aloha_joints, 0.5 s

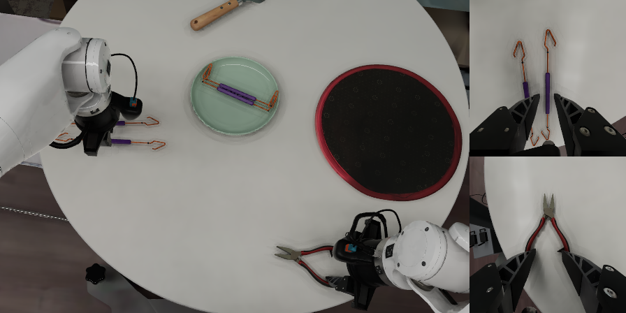R joints -105 -23 72 -117 2 36 51, 268 -221 14, 10 33 -94, 96 -28 0, 49. L joints 21 -63 -1 -52 1 23 -70, 519 201 29, 0 0 -100, -100 5 0, 25. Camera 148 0 865, 36 -5 -93, -2 -100 5
[0.367, -1.102, -0.022, -0.913, 0.021, 0.396, -1.215, 0.23, -1.829, -0.407, 1.264, -2.049, 0.043, 0.627, 0.887, 0.45]

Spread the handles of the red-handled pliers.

[0.391, -1.129, -0.021, -0.867, 0.022, 0.374, -1.192, 0.24, -1.829, -0.406, 1.264, -2.050, 0.041, 0.628, 0.887, 0.48]
